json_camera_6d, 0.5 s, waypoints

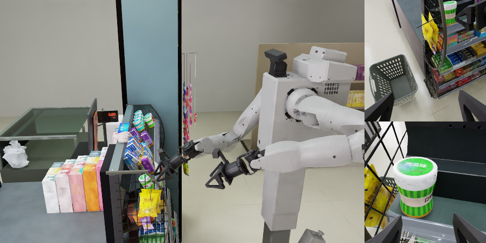R -121 267 1556, -79 62 -3, -27 -29 92, 58. L 115 238 1303, -77 44 46, 34 -32 88, 73. Base. Camera 846, 0 -94 -34
{"right": {"position": [-0.121, 0.267, 1.556], "rotation": [-0.557, -0.731, -0.395, -0.267, -0.292, 0.918], "gripper": 0.058}, "left": {"position": [0.115, 0.238, 1.303], "rotation": [-0.538, -0.837, -0.095, 0.344, -0.322, 0.882], "gripper": 0.073}, "base": [0.000, 0.000, 0.000]}

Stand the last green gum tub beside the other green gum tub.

{"right": {"position": [-0.119, 0.273, 1.546], "rotation": [-0.562, -0.734, -0.382, -0.268, -0.276, 0.923], "gripper": 0.058}, "left": {"position": [0.115, 0.238, 1.303], "rotation": [-0.538, -0.838, -0.094, 0.344, -0.320, 0.883], "gripper": 0.075}, "base": [0.000, 0.000, 0.002]}
